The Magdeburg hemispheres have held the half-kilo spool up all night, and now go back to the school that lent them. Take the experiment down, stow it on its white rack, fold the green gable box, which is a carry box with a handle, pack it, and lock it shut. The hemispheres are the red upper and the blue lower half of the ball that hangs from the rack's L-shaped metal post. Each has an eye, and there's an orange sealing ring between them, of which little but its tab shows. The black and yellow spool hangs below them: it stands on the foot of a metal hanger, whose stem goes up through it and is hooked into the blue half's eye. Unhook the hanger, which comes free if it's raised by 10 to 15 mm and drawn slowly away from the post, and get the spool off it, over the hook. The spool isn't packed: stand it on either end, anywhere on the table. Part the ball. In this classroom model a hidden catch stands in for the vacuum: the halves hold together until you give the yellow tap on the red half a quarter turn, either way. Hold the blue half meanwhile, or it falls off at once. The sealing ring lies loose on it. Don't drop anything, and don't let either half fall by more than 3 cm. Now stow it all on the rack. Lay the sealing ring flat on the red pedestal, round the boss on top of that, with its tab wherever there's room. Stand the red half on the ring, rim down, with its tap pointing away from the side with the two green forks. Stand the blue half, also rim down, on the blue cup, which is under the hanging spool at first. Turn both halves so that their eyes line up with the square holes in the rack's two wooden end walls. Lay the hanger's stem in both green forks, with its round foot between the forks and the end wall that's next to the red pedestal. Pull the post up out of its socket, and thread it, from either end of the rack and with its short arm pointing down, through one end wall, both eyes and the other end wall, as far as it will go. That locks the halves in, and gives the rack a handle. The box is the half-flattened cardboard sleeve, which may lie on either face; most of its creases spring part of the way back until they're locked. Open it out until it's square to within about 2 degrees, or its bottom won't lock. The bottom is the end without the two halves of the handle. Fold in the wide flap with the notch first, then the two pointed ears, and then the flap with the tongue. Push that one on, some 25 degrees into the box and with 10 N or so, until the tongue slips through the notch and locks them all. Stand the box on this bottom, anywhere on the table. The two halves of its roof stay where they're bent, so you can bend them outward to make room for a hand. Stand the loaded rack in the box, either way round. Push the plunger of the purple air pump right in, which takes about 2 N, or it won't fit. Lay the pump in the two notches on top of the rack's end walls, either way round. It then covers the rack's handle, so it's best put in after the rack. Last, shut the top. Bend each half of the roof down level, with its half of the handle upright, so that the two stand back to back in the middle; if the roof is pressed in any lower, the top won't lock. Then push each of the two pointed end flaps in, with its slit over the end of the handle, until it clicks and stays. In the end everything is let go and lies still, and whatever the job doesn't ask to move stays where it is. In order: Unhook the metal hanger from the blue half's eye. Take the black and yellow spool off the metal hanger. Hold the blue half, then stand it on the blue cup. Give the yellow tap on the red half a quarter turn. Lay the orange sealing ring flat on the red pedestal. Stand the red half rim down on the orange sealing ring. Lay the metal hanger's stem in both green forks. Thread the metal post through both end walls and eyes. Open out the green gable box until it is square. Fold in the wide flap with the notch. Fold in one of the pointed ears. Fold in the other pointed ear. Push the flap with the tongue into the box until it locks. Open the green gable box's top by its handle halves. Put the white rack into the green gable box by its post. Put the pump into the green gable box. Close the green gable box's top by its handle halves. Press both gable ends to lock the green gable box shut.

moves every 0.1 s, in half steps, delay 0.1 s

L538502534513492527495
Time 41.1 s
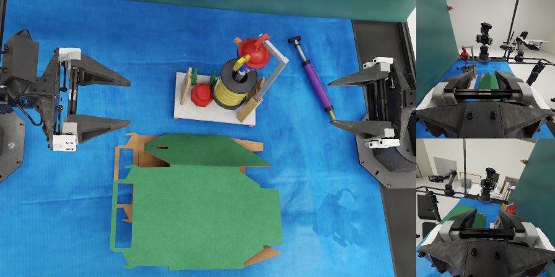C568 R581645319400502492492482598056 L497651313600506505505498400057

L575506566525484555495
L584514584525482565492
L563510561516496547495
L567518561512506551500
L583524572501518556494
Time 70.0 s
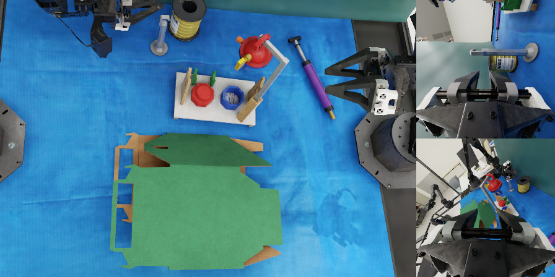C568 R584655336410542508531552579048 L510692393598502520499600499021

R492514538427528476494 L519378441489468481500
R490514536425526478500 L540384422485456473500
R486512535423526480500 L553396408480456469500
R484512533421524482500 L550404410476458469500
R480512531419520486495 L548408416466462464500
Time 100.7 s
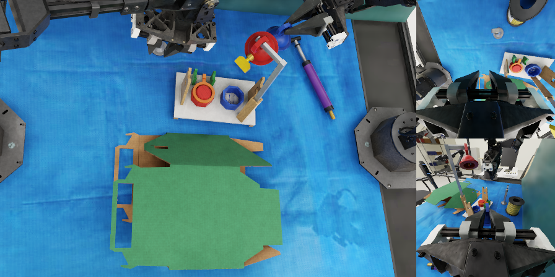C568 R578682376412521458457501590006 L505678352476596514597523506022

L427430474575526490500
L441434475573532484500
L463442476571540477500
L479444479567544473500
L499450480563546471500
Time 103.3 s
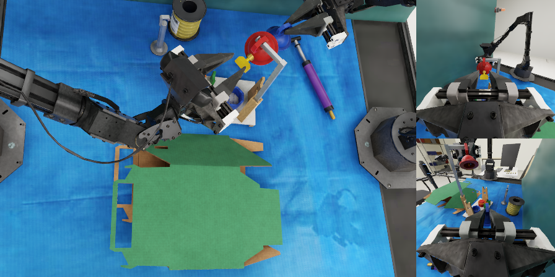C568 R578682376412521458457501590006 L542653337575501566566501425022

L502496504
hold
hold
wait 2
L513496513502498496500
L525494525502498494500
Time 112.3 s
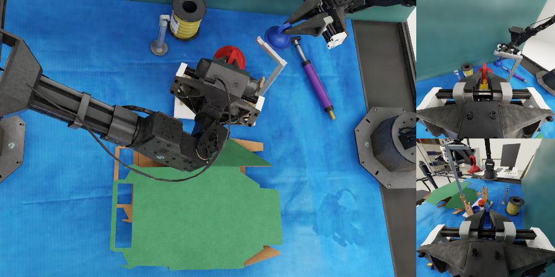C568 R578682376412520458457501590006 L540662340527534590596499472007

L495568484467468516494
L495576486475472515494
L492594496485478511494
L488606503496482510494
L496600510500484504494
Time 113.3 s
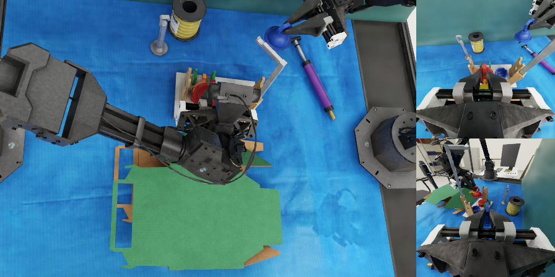C568 R578682376412520458457501590006 L539693340499552586600505498007

L498522538502500502494
L499510518502500500494
L500508504
L498508502
L496508500
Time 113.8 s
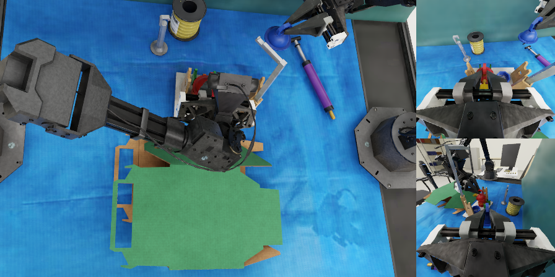C568 R578682376412520458457501590006 L539695345498552586600505499007

L496508500
L498508500
L498508502
L498508502
L496506500
L498504500
hold
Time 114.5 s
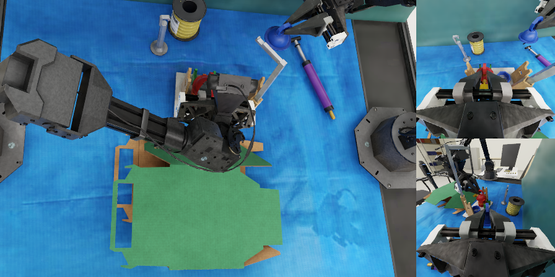C568 R578682376412520458457501590006 L539695345498551586600505499007

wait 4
L502504502500498496494
L506508506498494492494
L502516504498494496494
L498518502
L498514502
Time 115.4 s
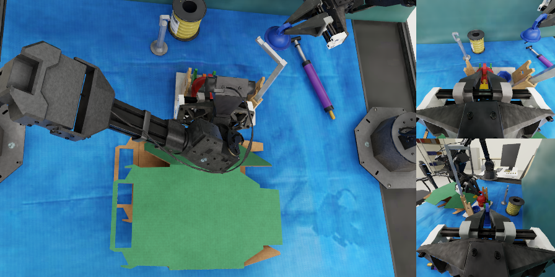C568 R578682376412520458457501590006 L539698345497551586600503501007

L498512502
L496516502500498502494
L496516502
L500506502
L504496502498500498494
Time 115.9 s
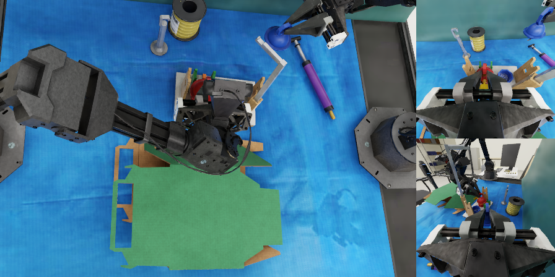C568 R578682376412520458457501590006 L539701345497551586600504502007

L504494502
L504494502
L502494502
L502494502
L502494502
L502494502
L502494502
L502494502
L502494502
L502494502
L502494502
L502494500
L502496500
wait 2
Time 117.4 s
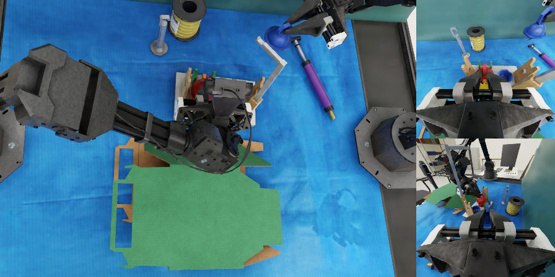C568 R578682376412520458457501590006 L539700345497552586600502502007

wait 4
L496500502500498498494
L492500504500496496494
L494508504
L494516502
L494518502
L496514502
L498510502502500502494
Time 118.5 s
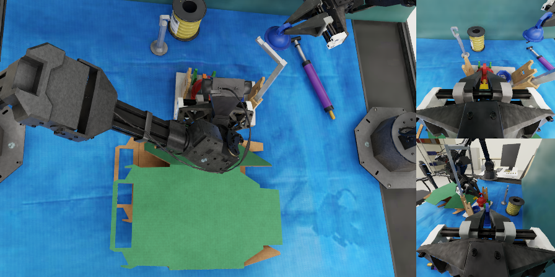C568 R578682376412520458457501590006 L540700345498552585600499503007

L498510502
L498510502
L498510502
L498510502
L496512500
L496512500
L496508502
L498504500
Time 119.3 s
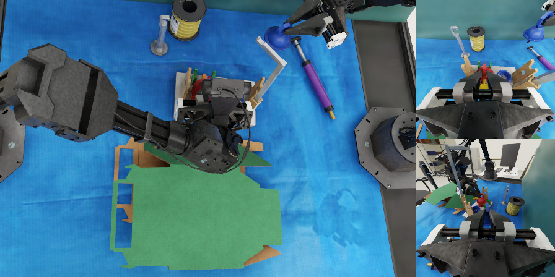C568 R578682376412520458457501590006 L540701345498551586600499503007

L498504500
hold
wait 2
R457508478502482502494 L498502500500500500514
R414512456502466502494 L498502500500500500513
R395518435502454502494 L500500500498500500509
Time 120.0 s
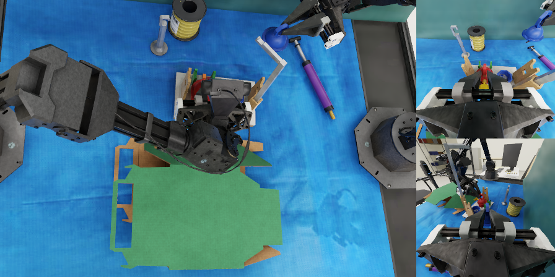C568 R572683374415520451450500586006 L539701345497551586600500503018

R397520429502452502494
R425520442502454502494 L505486482498500498500
R448516453502456500494 L508474464498500496500
R470512464502456500494 L508462452
R481510469502456500494 L511456440
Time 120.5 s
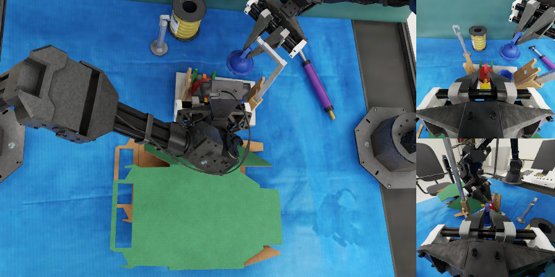C568 R556688360438520424422499563006 L539700342496551586600500505019

R491508472502456500494 L503450440498506500500
R495508474502454500494 L495448444498508502500
R499506474502454502494 L476464467492524510500
R499506476502454500494 L456486492483538517500
R501504476502454500494 L446498503479548521500
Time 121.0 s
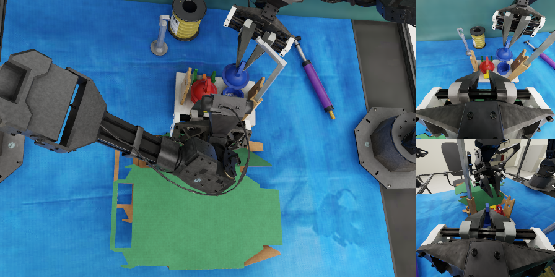C568 R555691353468520408406499533006 L535695334503555583599508491019

R501504474502454500494 L442504507477550521500
R503506474502454500494 L431508513469568517500
R503506472500454500494 L421510518459588512500
R505502482500470498494 L421508528462590500506
R506498494500488498494 L424510532467582488506
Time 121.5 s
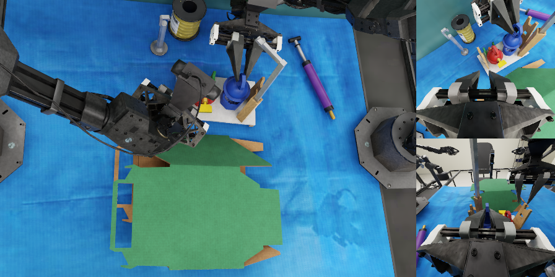C568 R556693347500519402400500500006 L519697338535575556577511437021

R502496504 L434512537477572479506
R500494508 L442512541483564471500
R500494508 L453510552492552464500
R500494508 L459512558496544460500
R502494508 L472504573499530448500
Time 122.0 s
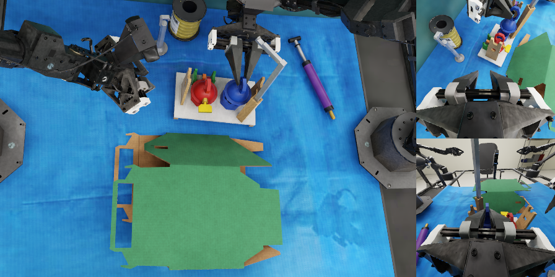C568 R557693347501519402400501499006 L506700349569568523537494407026

R500494506 L474506583503524444500
R500496506 L485500599513520435506
R500494506 L494496614522516425506
R500496504 L500498618532510415505
R500496502 L496506614538506412500
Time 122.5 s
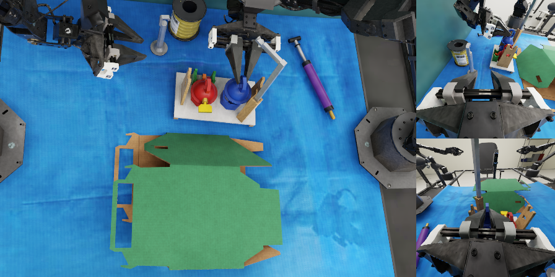C568 R557693348500519402400501500006 L503701370596525514515494401032

L495506570525500441500
R500496498 L495502528509498470500
L500496504502498490500
L502496502
hold
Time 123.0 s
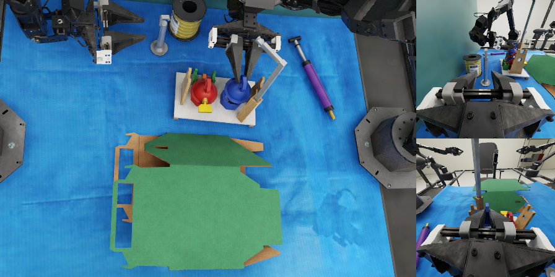C568 R557693348500519402400501500006 L502703378599500514514501401033

L502496502
L502496502
hold
hold
hold
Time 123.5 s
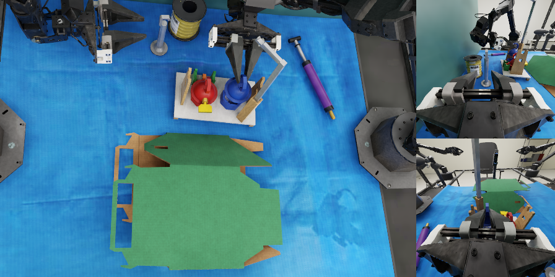C568 R557693348500520402400500500006 L503702379599499515515501401033

hold
hold
R504510502498504498494
R506516504498506498494
R506516502498506498494
R502516502
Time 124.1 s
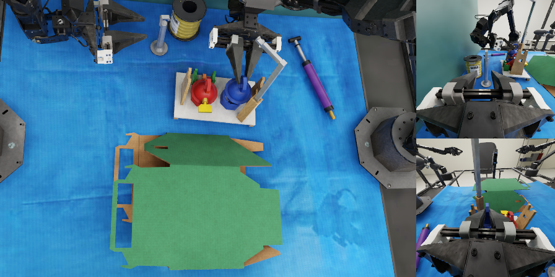C568 R557694348499519402400501502006 L503702379599498515515501401033

R498518500
R498518498
R498522500500500500494
R498526500
R498526500
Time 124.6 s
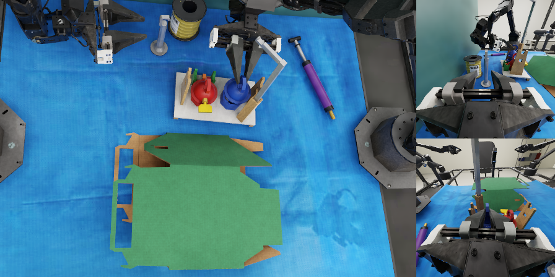C568 R557695348498520402400500502006 L503702379599498515515501401033

R500522500
R500518500
R500516500
R500516500
R500516500
R500510500
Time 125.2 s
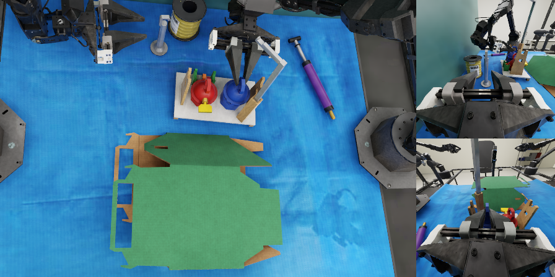C568 R557697348498520402400501502006 L503702379599498515515501401033

R500504500
hold
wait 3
R500506500496504500494
R502508502492510500494
R500510500492508500494
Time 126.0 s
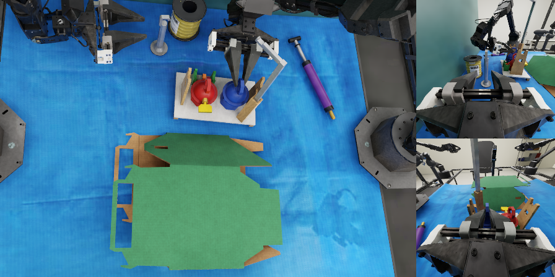C568 R557698348496519402400500504006 L503702379599498515515501401033

R498510500496504500494
R498510500
R498510498
R500510500
R498510498
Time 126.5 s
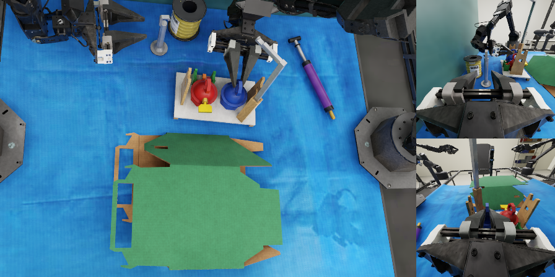C568 R557701348494517402400501506006 L503702379599498515515501401033

R500506498
R502502496
R502504498
R502502496
R502502496
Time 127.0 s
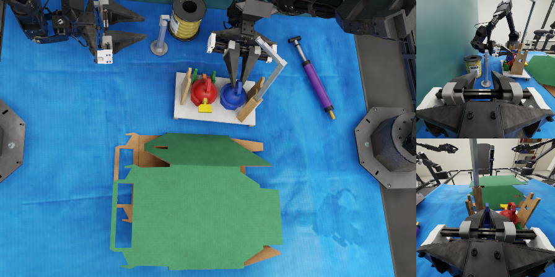C568 R557701348494517402400500506006 L503702379599498515515501401033

hold
hold
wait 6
R500502500500498498514 L520504501502504498500
R500500500500498498513 L542508502
R500502498500500500510 L552508503
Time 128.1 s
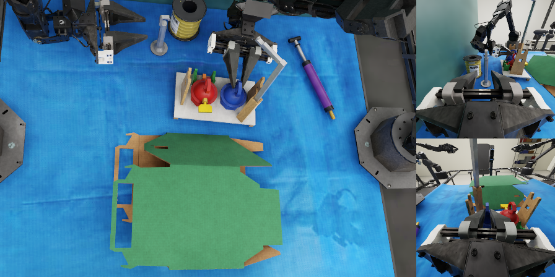C568 R557702348495517402400501506017 L505703379599498514514502401033

L554506503502504500500
R496478504 L546500506
R496458510 L542496508
R502448508498502500500 L526498507498498498500
R504440508500504502500 L510500504
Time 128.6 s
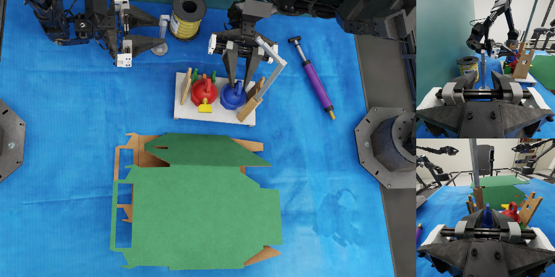C568 R557699348495516401400503506018 L515704378599499512512502401033

R503446514500516502500 L500498508
R501456520500530502500 L500496506
R499464528500542502500 L500496506500500500467
R498466532502548502500 L500494506500500500467
R496468532502548502500 L500496506500498500481
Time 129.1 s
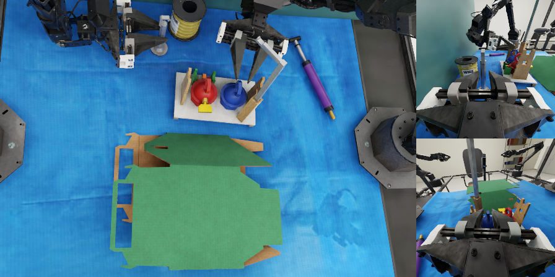C568 R557692350475516404403504525018 L515705378599499512512501401013

R495468530502548502500 L500494506502498498488
R495470530502550502500 L500494506500500498488
R497472530502548502500 L502494504502500498488
R499478524502534502500 L500494504
R499482522502526504500 L500496504
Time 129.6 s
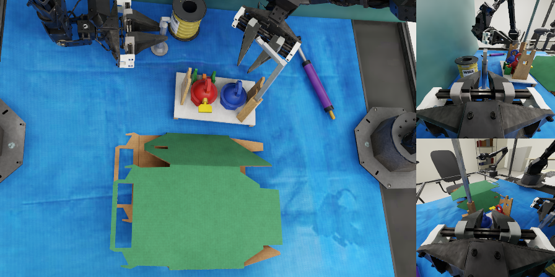C568 R556688355446517417417504555018 L515705378599499512512501401013

R497482520502522504500 L500496504
R495480522504524504500 L500496502
R497480524504526504500
R499482520502520504500
R497486514502510504500
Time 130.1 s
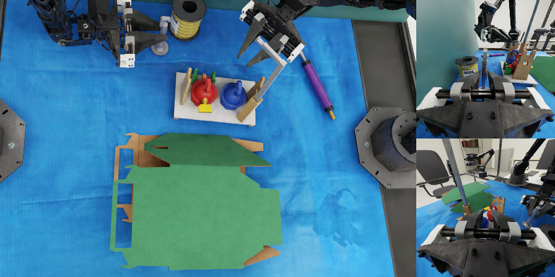C568 R556686357434517427426503567018 L515704379599498512512501401013

R495488512502504504500
R498490510
R498488510
R498490510
R498490510
R498490510
R498490510
R498490508
R498492508
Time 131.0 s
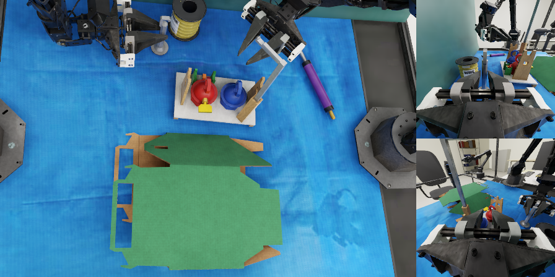C568 R555685358433517427427502568018 L515704379599498512512501401013

R498496506
R500498504
hold
hold
hold
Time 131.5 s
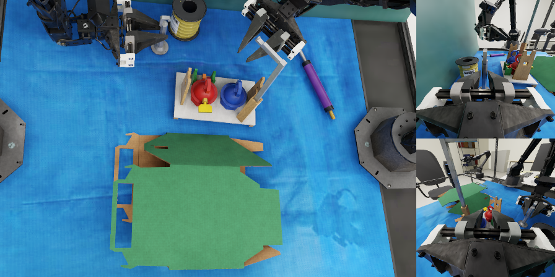C568 R555684359433517428427501568018 L515704379599498512512501401013

hold
R533468482528486493500 L498474496498500502490
R566436465557472487500 L496448494
R574414462579466484500 L501432474490512502490
R572416465589466482500 L504432458482522501490
R562428463593468483500 L513434433472544505490
R556432463593468485500 L524434415468560506490
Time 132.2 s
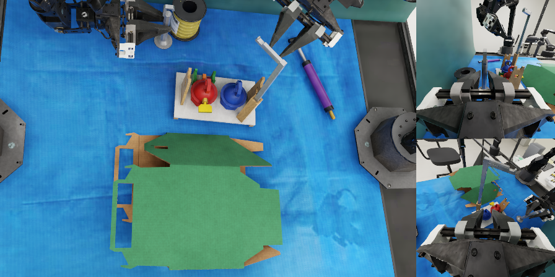C568 R570667352452562438413476543018 L516689373600498500500492400013

R548440464591470486505 L530446413469570517490
R542444466589470488505 L534454416475574523490
R532452470584472492500 L538468424482572535490
R521456473580472496500 L539478434490570544490
R513470475578470496500 L544490454501562552490
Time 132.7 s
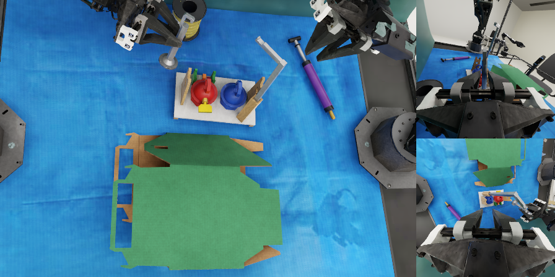C568 R580653344467593482406467502022 L523679358586511449455466417013

R509480472574468496500 L548498466509554557490
R497482474572468500500 L555514485517542563490
R489486475572468502500 L560522499525534567490
R477492477572468504505 L565534515531518570490
R469494474572466506505 L569542527537506568490
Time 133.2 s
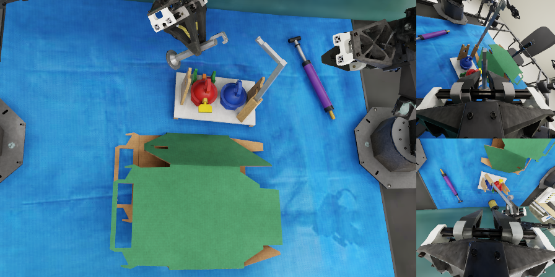C568 R582646338464590526411474463024 L533679356550553431453450427013

R457498474572466506500 L572554542539492562490
R451502474574466508500 L574564548541482556490
R439506471576466508500 L564570535534480544490
R431508469576468508500 L553570519528482533490
R447506477552478507500 L536572492517490523490
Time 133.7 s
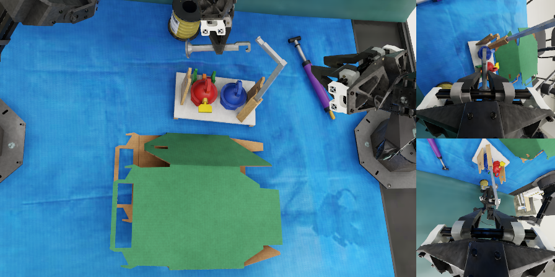C568 R573643333448564557424495435027 L545692364526584453483456412013

R467502488526488503500 L525574471509494514490
R482506497512496501500 L526564459504498504490
R486512497508498498500 L524560453
R488512495508498496500 L519538471500498498490
R486514493506496496500 L515518487
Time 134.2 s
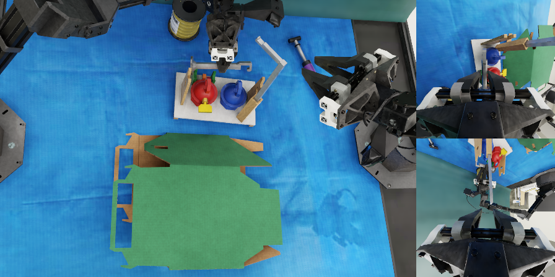C568 R570642332444557560426499432027 L548703359522588458487460409013

R488514493506496496500 L514508493
R488514493506496496500 L512508493
R490510496504498498500 L512508493
R494506496 L512508493
R496504498 L512508493
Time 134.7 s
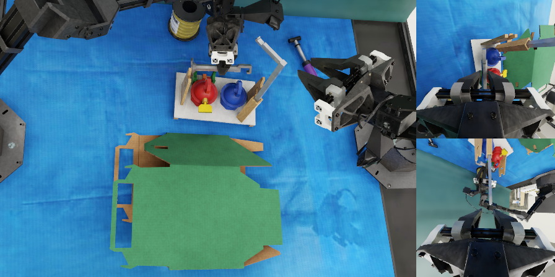C568 R569643332444556561427501432027 L548703359522588458487460409013

L512508493
L512506493
L510504493
L508502492
L506500492
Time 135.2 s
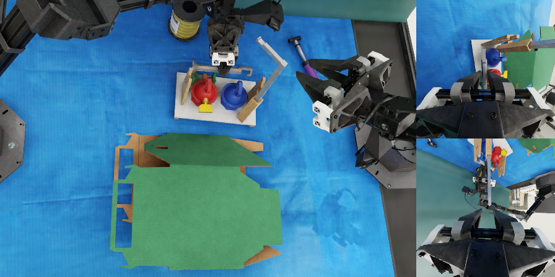C568 R569644332444556561427502432027 L549704359523587457488459409013

L502498494
L502498496
L502498496
L502498496
hold
hold
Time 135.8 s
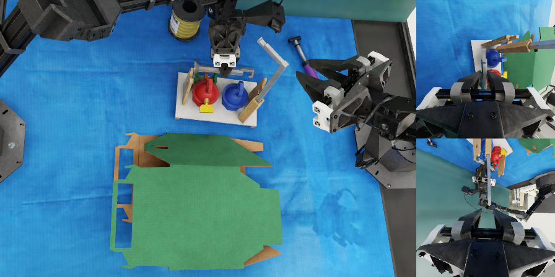C568 R569644332444556561427501431027 L550704358523587457487459410013

hold
L498500504
hold
L498500504
L500504496503498514490
L502512492505496530490
L501518488505498528490
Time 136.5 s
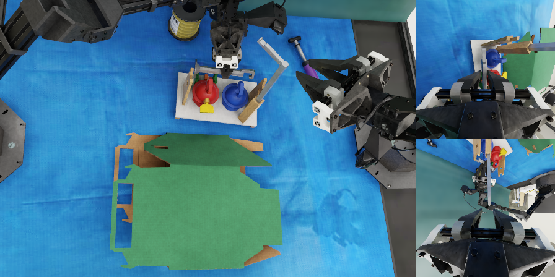C568 R569644332444556561427501431027 L551705357517589458492459409013

L496522492503502518490
L492520506502500510490
L490522509500498506490
L490520507
L488520505500498504490
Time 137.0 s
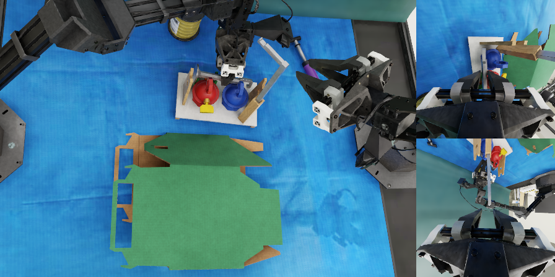C568 R569644332444556561427501431027 L551708355509591459494459409013

L488520507
L492512508
L494506508500498502490
L494506508
L494506508
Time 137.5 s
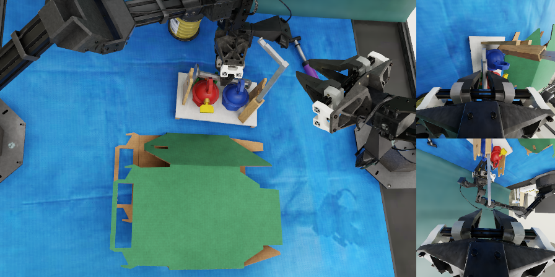C568 R569644332444556561427501431027 L550709355509591459495459409013

L494506508
L494504508
L494506508
L496504506
L494506506
L494506506
L496504504
L496504504
L496504504
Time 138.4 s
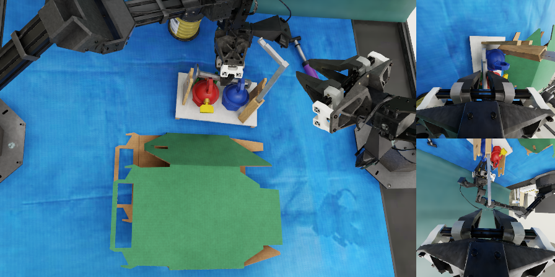C568 R569644332444556561427501431027 L550709355509591459495459409013

L496504504
L496504504
L496502504
L498502502
hold
hold
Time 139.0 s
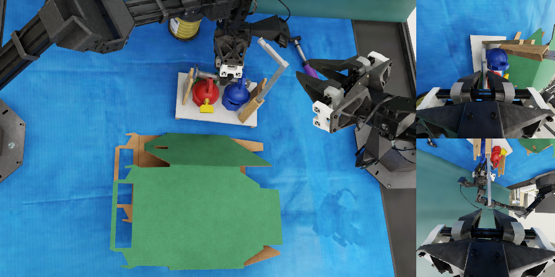C568 R569644332444556561427501431027 L550710356509591459496459409013

hold
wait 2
L496502502498500498490
L494504502
L494502502498500494490
L496500502500500492490
